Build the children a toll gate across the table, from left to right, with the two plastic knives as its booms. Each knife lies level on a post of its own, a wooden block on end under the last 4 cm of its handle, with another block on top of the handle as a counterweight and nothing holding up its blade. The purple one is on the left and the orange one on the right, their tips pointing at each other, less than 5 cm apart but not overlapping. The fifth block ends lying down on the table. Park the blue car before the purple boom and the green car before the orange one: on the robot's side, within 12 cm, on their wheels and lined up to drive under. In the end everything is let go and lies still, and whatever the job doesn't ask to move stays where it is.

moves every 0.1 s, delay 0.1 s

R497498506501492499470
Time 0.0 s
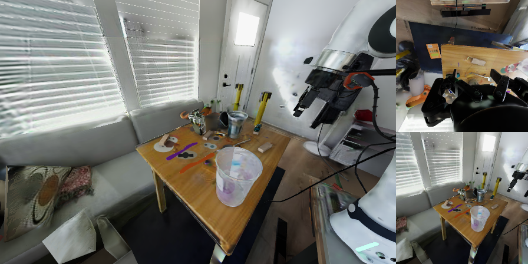C532 R599554367480598502441490420089e690494273

R494496512501484498470
R491495519502477498473
R489494525502474497483
R489498529503473496492
R489502529503472495500
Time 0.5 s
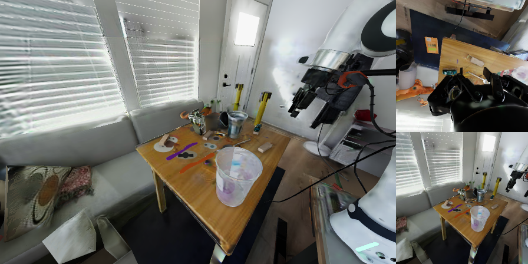C532 R597554369481598500459492409058e689491278

R489506529503472495500
R489508528503472496500
R490510528503472496500
R490511528504472496500
R491512527504472496500
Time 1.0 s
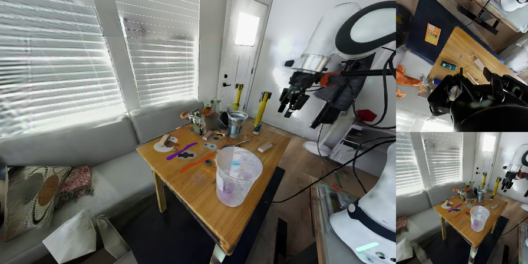C532 R594558376485599496491495401058e684487289

R490512527504472497500
R491512526504472497500
R491512526504472497500
R491513526504471496500
R491513526505471496500
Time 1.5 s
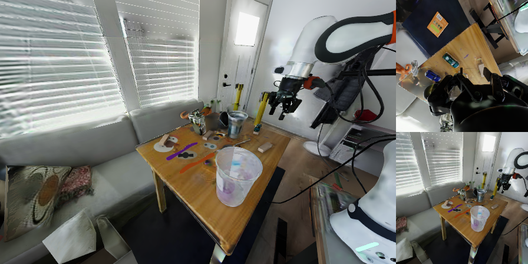C532 R591564383490599495525498403058e678484298

R490513527505472497500
R490513527505472497500
R491513526504472497500
R491513526504472496500
R491512526504473497500
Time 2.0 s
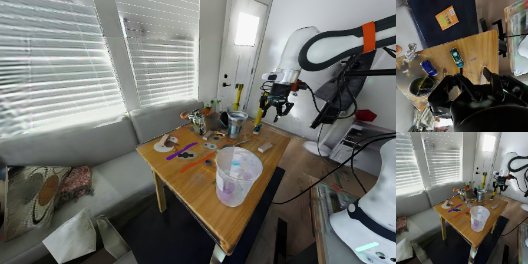C532 R588570389494600496557500418058e672482304

R492511524504476497500
R493508522504480497500
R495504518504486498500
R496502516503488498500
R496501515503488499500
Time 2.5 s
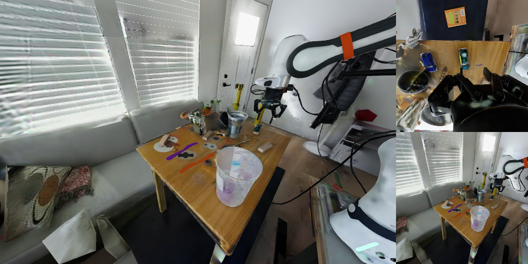C532 R586575393498600497575500434058e666481308

R496502516503488499500
R496503516503488499500
R496504516503488498500
R497502514503491498500
R497499512503494499500
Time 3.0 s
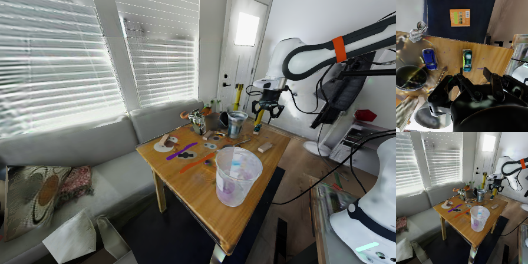C532 R585577396499600498583500444058e663481310

R498497511502496499500
R499496510502497500500
R499496509
R499496508
R499497507
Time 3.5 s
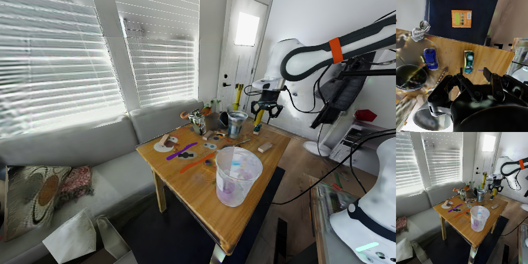C532 R584577397500600499585500447058e662481311

R499498505
R499500503
hold
hold
hold
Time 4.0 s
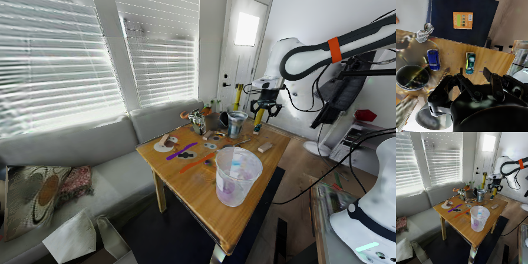C532 R584577399500600500586500448058e661481311

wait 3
R500508500500503500500
R500516500500505500500
R500521500500506500500
R500524498499507500500
R500518496499506500500
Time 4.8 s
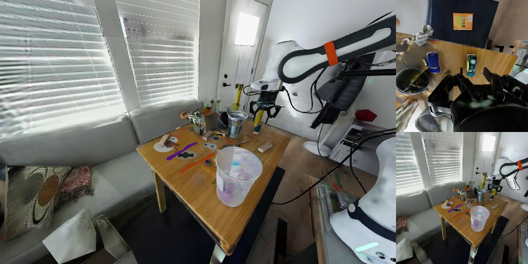C532 R584580400500600501585500447058e660480312

R499515495499505501500
R498513494499504501500
R498513494499503502500
R499514494498503502500
R499514493498503502500
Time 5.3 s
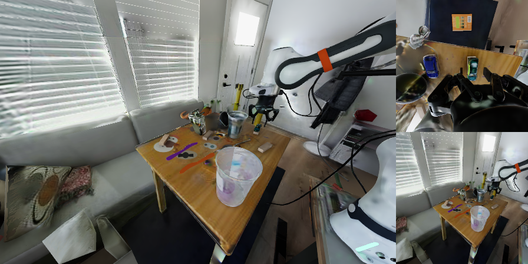C532 R584584400502600502584500445058e657480312

R499514493498503502500
R498511493498503502500
R497508493498503502500
R497506493498503502500
R497505492498502502500
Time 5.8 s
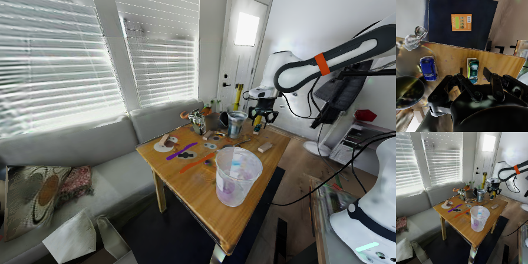C532 R585587401502600502583499445058e656480313

R497504492498502502500
R497504492498503503500
R497504493498502502500
R498502495
R499500497
R500499498
